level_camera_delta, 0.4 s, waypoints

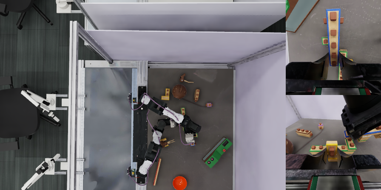R 264 1946 -162, 99 1 11, 11 0 -99, 31. L 331 1921 -248, 26 74 -62, -97 20 -16, 31. Camera 2009, -3 100 2, 100 3 0

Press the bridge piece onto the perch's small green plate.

R500500500501500500469 L493505494499502498469
